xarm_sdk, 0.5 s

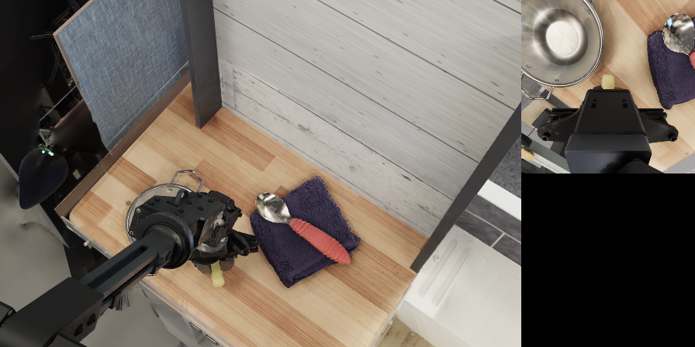R 258 45 39, 1 0 -100, 70 -72 1, 13. Camera 99 -137 762, 35 26 -90, 60 -80 0
arm.set_servo_cartesian([257.8, 45.4, 39.4, 179.5, -0.5, 44.1])
arm.set_gripper_position(200)

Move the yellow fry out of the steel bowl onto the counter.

arm.set_servo_cartesian([256.7, 40.8, 16.5, 179.9, -0.2, 44.9])
arm.set_gripper_position(0)
